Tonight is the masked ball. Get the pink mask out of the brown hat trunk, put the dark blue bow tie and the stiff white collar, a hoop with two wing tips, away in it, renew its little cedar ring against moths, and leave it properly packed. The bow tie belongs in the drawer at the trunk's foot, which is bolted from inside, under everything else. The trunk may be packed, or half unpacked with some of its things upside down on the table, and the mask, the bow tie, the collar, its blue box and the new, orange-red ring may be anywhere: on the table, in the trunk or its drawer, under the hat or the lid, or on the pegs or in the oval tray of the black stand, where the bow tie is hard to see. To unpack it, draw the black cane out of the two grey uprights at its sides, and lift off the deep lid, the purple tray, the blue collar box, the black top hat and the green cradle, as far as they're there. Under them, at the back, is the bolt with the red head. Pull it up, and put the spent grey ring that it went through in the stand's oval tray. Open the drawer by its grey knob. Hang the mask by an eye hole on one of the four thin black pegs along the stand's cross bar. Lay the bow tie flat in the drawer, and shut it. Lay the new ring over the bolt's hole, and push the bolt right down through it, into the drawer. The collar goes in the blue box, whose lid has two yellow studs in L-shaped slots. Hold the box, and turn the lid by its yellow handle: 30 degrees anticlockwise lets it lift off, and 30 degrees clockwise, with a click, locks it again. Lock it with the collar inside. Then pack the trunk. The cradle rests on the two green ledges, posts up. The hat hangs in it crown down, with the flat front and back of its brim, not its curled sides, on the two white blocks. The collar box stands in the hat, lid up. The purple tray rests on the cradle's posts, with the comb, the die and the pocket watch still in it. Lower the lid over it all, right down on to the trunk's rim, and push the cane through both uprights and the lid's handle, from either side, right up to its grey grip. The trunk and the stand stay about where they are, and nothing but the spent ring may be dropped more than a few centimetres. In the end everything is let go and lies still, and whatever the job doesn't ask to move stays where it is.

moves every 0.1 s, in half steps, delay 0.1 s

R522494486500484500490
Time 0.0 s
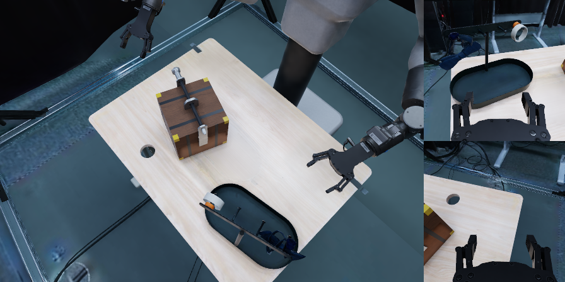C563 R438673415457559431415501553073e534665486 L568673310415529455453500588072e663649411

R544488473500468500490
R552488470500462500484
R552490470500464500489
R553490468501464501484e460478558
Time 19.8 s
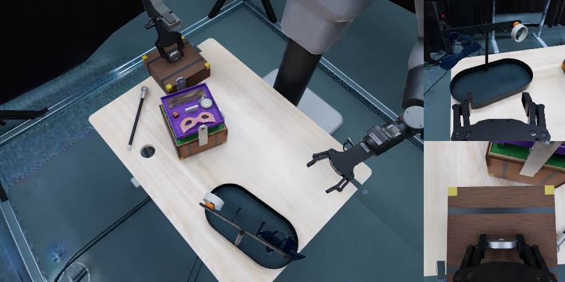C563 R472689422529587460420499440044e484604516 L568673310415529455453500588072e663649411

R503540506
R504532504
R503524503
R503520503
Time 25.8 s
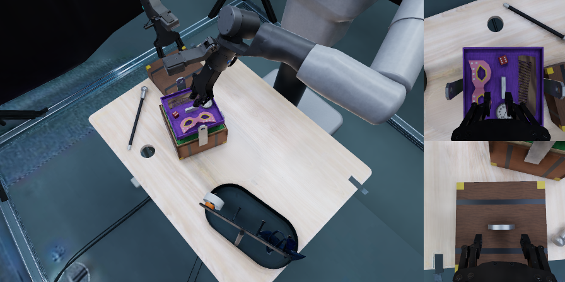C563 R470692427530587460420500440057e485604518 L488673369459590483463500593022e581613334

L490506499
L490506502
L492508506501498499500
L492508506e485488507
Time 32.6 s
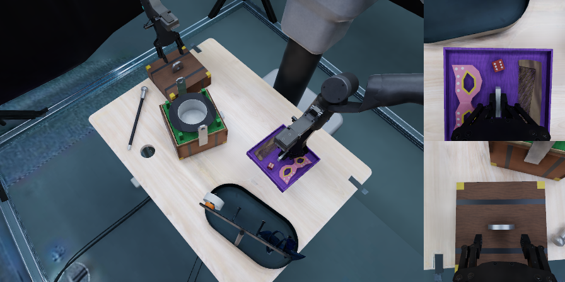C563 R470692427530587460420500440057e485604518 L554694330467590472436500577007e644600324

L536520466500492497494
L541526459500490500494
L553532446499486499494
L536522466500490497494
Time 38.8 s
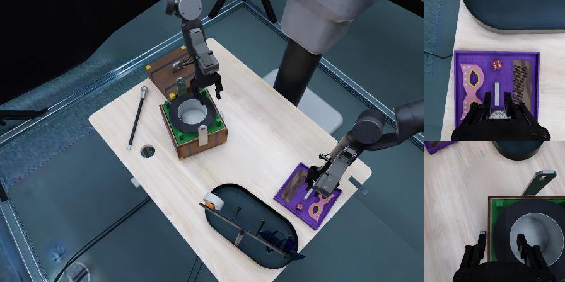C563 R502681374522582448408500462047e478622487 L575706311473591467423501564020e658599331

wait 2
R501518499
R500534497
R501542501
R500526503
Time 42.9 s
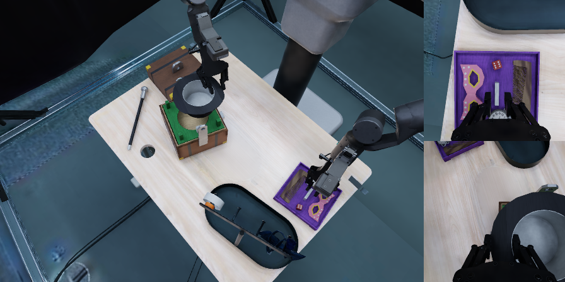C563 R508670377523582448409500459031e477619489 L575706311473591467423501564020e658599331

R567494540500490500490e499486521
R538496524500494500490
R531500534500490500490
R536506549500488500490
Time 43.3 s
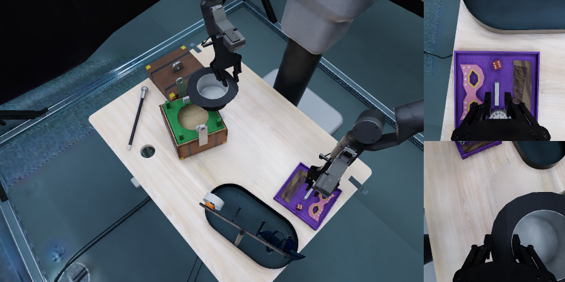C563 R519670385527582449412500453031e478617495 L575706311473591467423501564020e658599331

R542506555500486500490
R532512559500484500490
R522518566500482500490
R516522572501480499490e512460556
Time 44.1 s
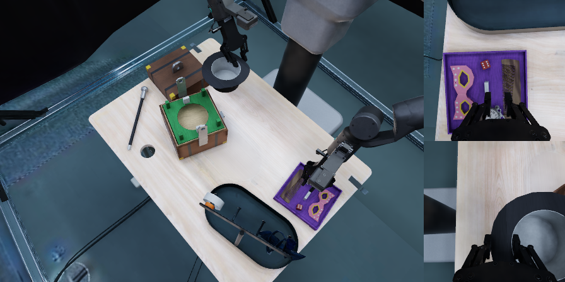C563 R526677411539582458426500433031e484606515 L568703317469591472429498571020e657599330

R502514547501490499490 L462484530503512503500
R502516561500486500490 L454482539504516504500
R499522575503484500490 L443476547504520504500
R503512545501490499490 L465484530503512503500
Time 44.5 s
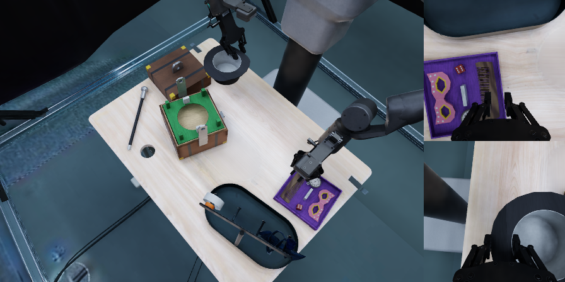C563 R526680421542582461433500426031e488602522 L560699323465591477436495577020e654600329

R498512545500492500490 L464484529503512503505
R495514559500488500490 L455482537506516503505
R494520575501486499490 L443476547504520504500
R495512545501492499490 L462484530503512503500e483514495
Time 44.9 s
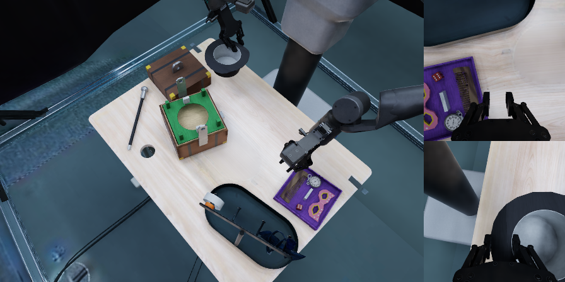C563 R525682432546582465439499420031e493597528 L552696330461590483444492582024e649601327

R491514547501494499490 L464484531503512503500e483516495
R489514560500488500490 L457484539506514503500
R485520575503488500490 L445478547504518504500
R492512545501494499490 L464484529503512503500
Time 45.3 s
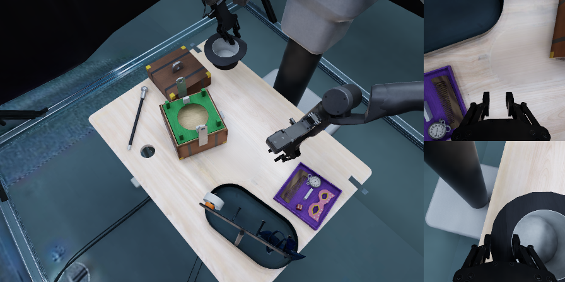C563 R523685443548582468446500416031e498593533 L544692337458590489452488587024e644603325

R492518540501496499490 L464486529501510501500
R492524545500492500490 L452484534501512501500
R488530555503492500490 L440478544501516501500
R492534543 L441478540499514501505
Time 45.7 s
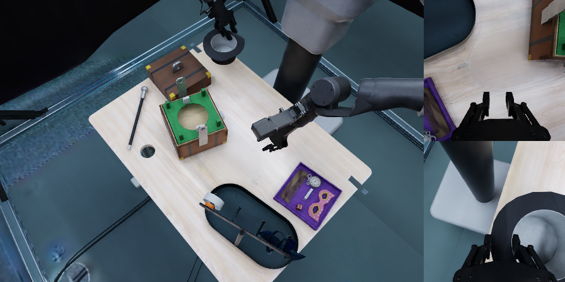C563 R521690453550582471450500413031e501591535 L534688345456590494460487591025e634605322

R492540531500498500490 L438480540497510500505e438524492
R495544526500498500490 L440482542497510500500e435526495
R497546520 L437486544496506499500
R499548513 L437488539493502496500
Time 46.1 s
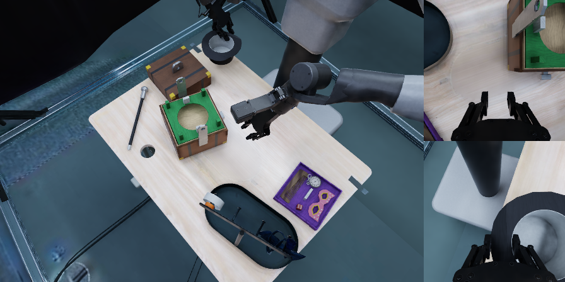C563 R520698457550582472451500413031e500591534 L524685352457590494464489593029e623608321

R499544510 L437486536491500497500
R500528506 L458490523494500500500
R501516504 L466494520496500499500
R501510501 L468496516494498497500
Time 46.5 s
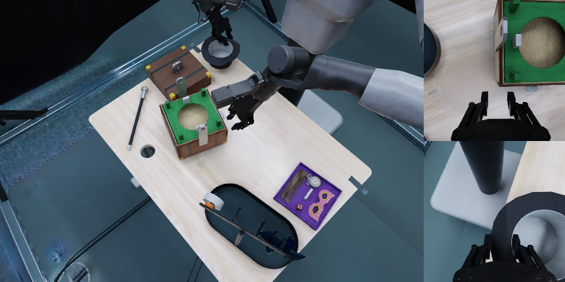C563 R520704458550582472451500413031e497594532 L514684357459591489463495593029e608609323

R501510501 L465492519493500499500
R501508499 L473494513494500497500
R501506499 L477496512
R500506500 L482498510497498500500
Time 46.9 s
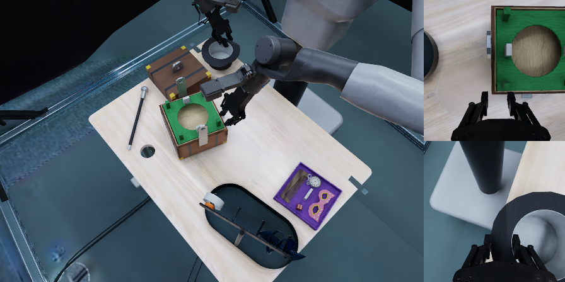C563 R520705458550582472451500413031e497595532 L509683360460591486463498593029e601610324

R501504501 L486498509
R501504501 L489498509499500499500
L489498506
R500504500 L486498506496500499500e475484506
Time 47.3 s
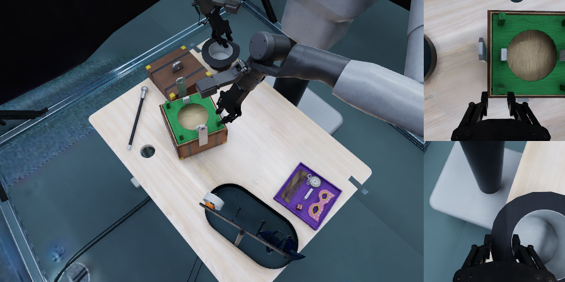C563 R519706458550582472451500413031e497595531 L507682361461591484462500593029e597609325

L489500506e475480506
R503502500500498500515 L493500504
R503500500500498500515
R503500500499500499513
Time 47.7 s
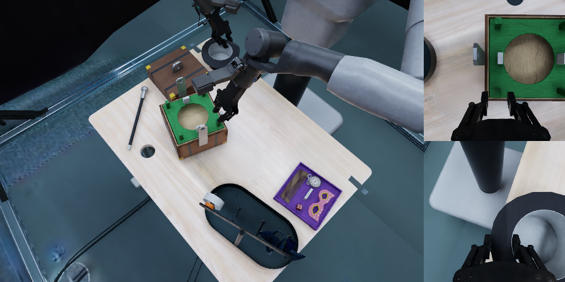C563 R519707458550582472452500412041e496595531 L505682362461590483462501592029e594607326

hold
hold
hold
hold
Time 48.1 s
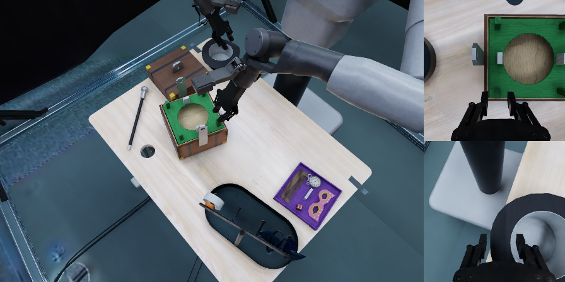C563 R520707458551582472452500413044e496596531 L505682362461591483462502593029e594608326

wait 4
L500516500
L500528500
L501534501
L501520501
L501516501501498499500
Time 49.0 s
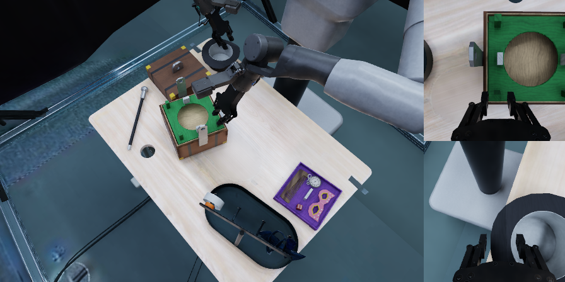C563 R520707458551582472452500413044e496595531 L505687362461591483462502593029e594610326

L500516500
L501518501
L501512501
L501512501e499494499
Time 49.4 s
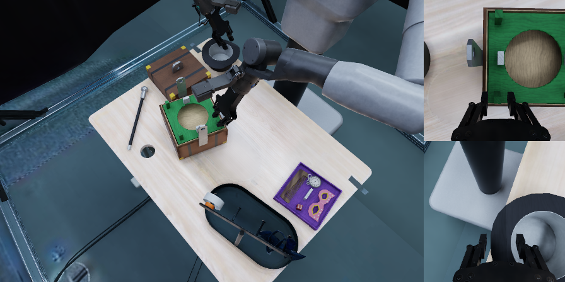C563 R520707458551582472452500413044e496595531 L505689362462591483461501592029e593610327

L500514500e497494500
L500514497
L500510497
L503506500500500500470
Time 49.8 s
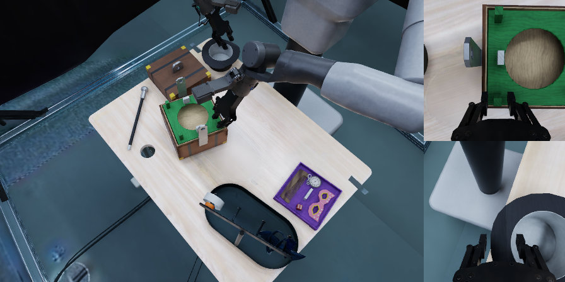C563 R520707458551582472452500413044e496595531 L505692362462591483461501592029e593610327

L501502501500500500470
L501500501500500500482
L501502501500502500490
L501502501500502500490
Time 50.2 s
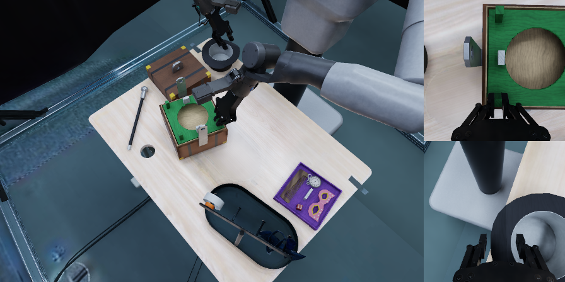C563 R520707458551582472452500413044e497595531 L505692362461591483461501592011e593610327

L501502501500500500490
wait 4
R500472500 L503480500
R499444499 L503458500
R496440479501508501500 L526454511
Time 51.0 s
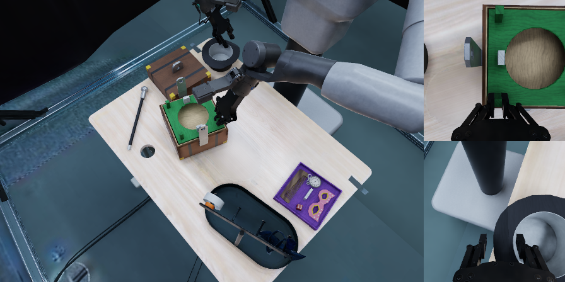C563 R520700458551581472450501413044e499593533 L506688362462591483461501592011e594609326

R495448462501516501500 L548466519
R500464466499512501500 L545482519
R500478458500516503496 L548486519
R499484443501526501500 L561488523
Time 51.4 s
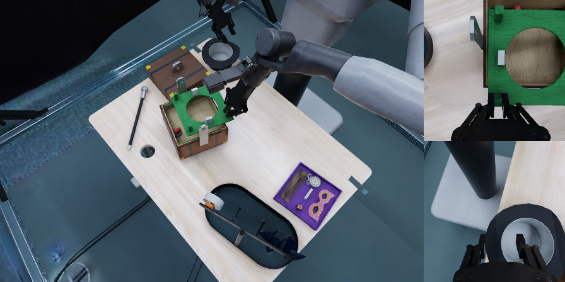C563 R520695452547582468441502419043e500591535 L514684366461591483461501592011e599608324

R501482442500522500500 L561492523
R501482439501524501495 L564494518500504500490
R499482429503530503500 L569492512500506500490e547476487
R504484445501522501500 L554494508e535470490
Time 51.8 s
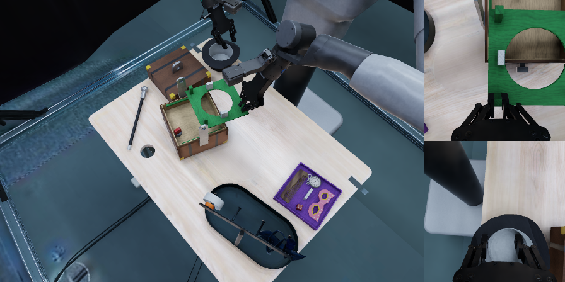C563 R519692440539583461425504434037e498593533 L528683370461591484463501593011e607606322

R502486449500520500500 L539492477500516500490
R495486442501526501500 L538492450500526500490
R498486448501522501500 L538492442497520500490
R497488449500522500493 L539496449499520501490
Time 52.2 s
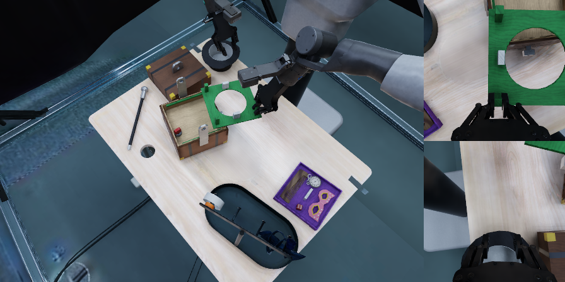C563 R519690429531584455414505450036e494597529 L536681362458590490479501598011e624600321

R492490445501526501493 L545500449500526500490
R492488448501522501500 L545504446500522497490
R492488451501522501500 L549508450499520499490
R487492448501526501500 L556514451500522500490
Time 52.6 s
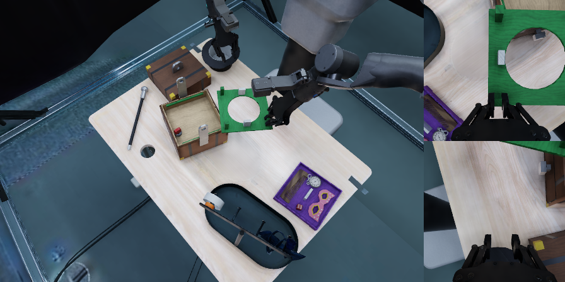C563 R517689420523585453406506465030e490601524 L543682354457590497496501600011e640597323

R490492448501522501500 L560516456501520499490
R488492452501522501500 L560518458499518499490
R485494452501524501500 L563522461499520499490
R485496452501524501500e487544465 L566526464500520497490
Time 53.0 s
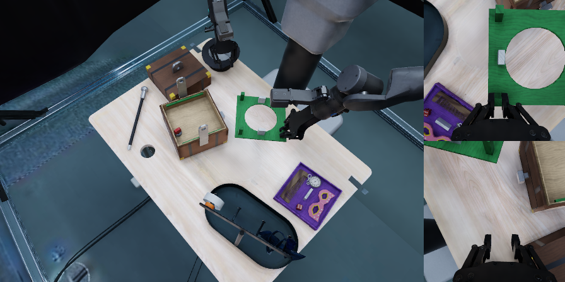C563 R514688409512586451401505485030e486608517 L557686346458591505516502599011e656596330

R491496469500514500500e494532480 L542516474501510499490
R491496469500514500500 L542516477501510499490
R484498465501520501500 L552520473500518500490
R485496455500522500500 L566526464500518500490
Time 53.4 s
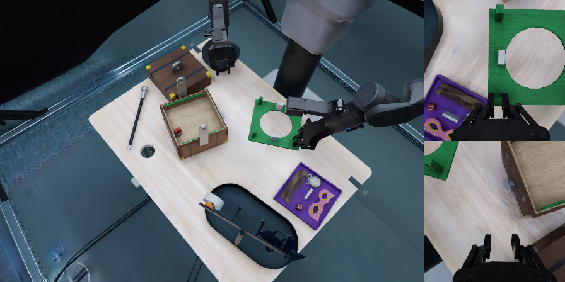C563 R511687404506587450400505497030e484613512 L565690342459591510526501597011e664596336

R488498469500516500500 L546518475500512500490
R487498468500516500500 L548520477501512499490
R484498462503522500500 L553522474500518500490
R484496453501524501500 L568528465500518497490
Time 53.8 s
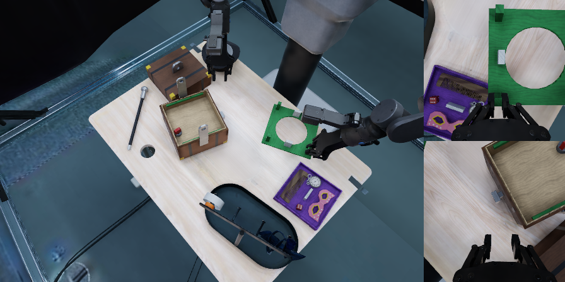C563 R508688397499588452401505512030e482619505 L575694337460590515538502592011e670595341

R488496466500514500500 L546520478500512497490
R488498469500514500500 L546520475499512499490e506486506
R481498462501522501500 L553522474500518500490e506486506
R481494454500524500500 L572530467500520497490
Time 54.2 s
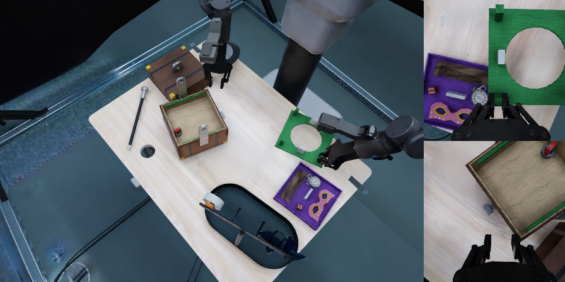C563 R505688391492588454403505526030e481624497 L585698333463591520550502587011e672594343

R486494466500516500500 L546518475499512499490
R483494466500516500500 L546520475500512497490
R480494461501520501500 L556522474501520499490
R475494454501524501500 L568528465500520500490
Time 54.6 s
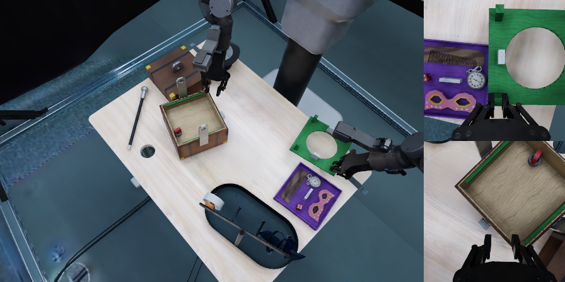C563 R502688384486589457408504539030e481628488 L595702328466591525561501579011e673593343

R484494468500516500500 L545520477500512500490
R474494461500522500500 L538534481500510497490
R463494447501532501500 L537548483499514499490
R474494455500522503500e489482442 L530538487500508497490
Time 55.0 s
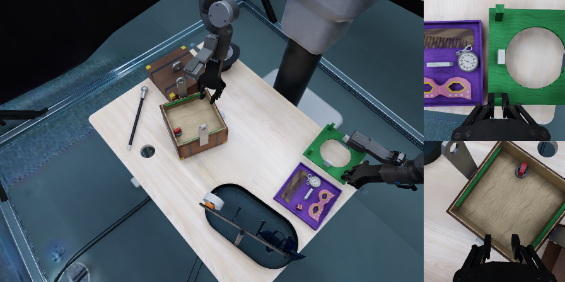C563 R496688376478590462417503555030e481630478 L603709323468591528569502572011e671594342

R470494459501524501500e487470445 L514528497
R453496454504532501500 L501526499
R464494462501522501500 L501520501
R460496469501520501500 L501508501500500500515
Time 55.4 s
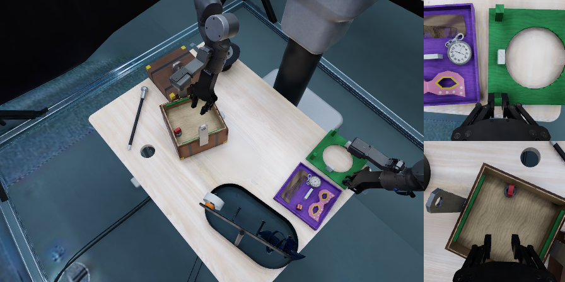C563 R489687368471590468429502571030e480625465 L605714323469591528570501572011e668595339

R454498469501524501500e491458452 L501502501500500500515
R450492465500524503500 L501500499500500500513
R470494479500512503500
R479496485501510501500
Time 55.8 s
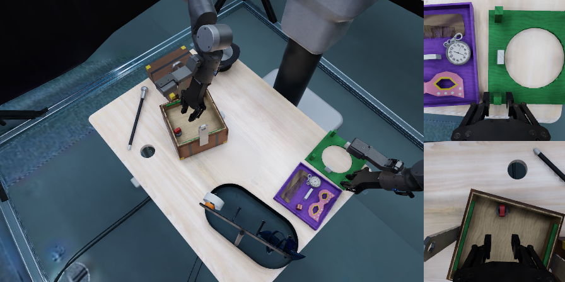C563 R482687364467590473439501579030e480621458 L605714323469591528570501572025e668595339

R477496480501512501500e497472472
R474494480501512501500e497470472
R477494486501510501500
R481496487499508501500
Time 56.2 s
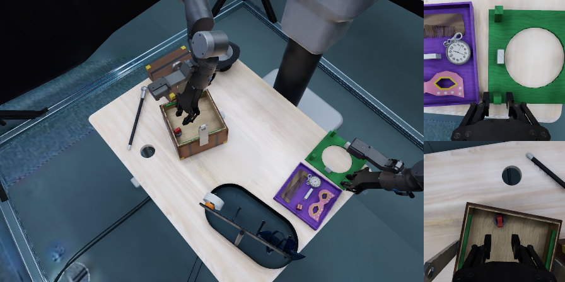C563 R478687361465591477445500584030e480618454 L605714323469591528570501572025e668595339

R487496487499506501500
R489496489e500482486
R491494489500504500500e498480484
R487494490501506501500
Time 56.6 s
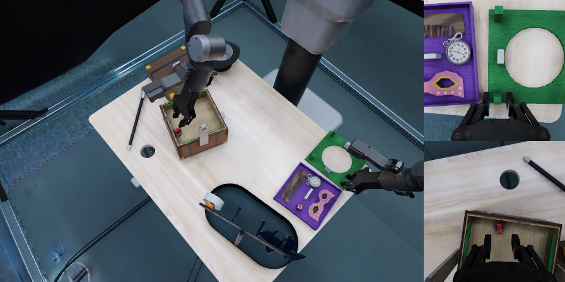C563 R476687360464591479449500586030e480617452 L605714323469591528570501572025e668595339

R490496490
R493496493
R497494494
R501494496
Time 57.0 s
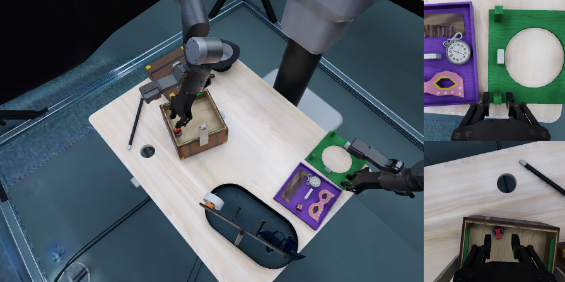C563 R474687359463591480451499587030e480616450 L605714323469591528570501572025e668595339

R501496496
R501496496
R501496496
R501496496
R501496496
R501496496
R501496496
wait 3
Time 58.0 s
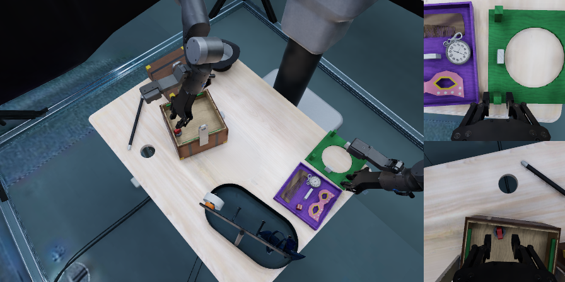C563 R474687358463591480450499587030e480615450 L605714323469591528570501572025e669595340

hold
L500472500
L501444501
L472448512503490503500
L447464526507482501500
L455478526507488501500
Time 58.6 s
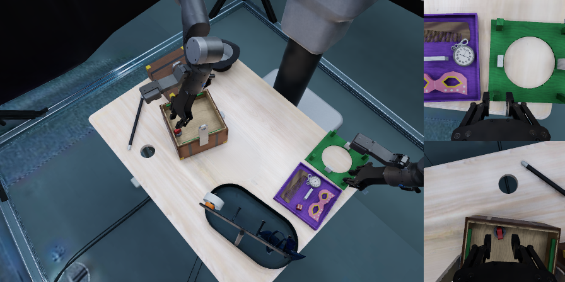C563 R474687358463591480450499587030e480615450 L601705325468590529564498577025e672594342

L454490527507488501500
L444498535508482500500
Re496488499 L433500543511482500500
Re496488499 L459500530507490501500
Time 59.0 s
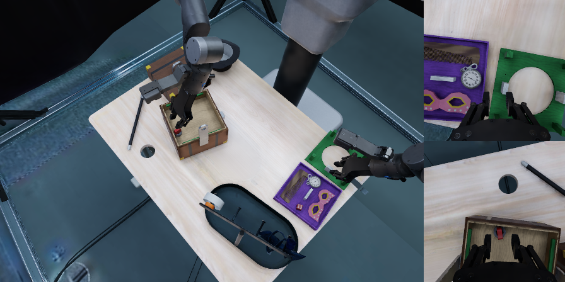C563 R475687358464591479450500587030e480615450 L590704331464588530554493584025e670594340

L459502530507490501507
R500502503 L448502536510482498507
L437502544511482500505
L462502530507490501500
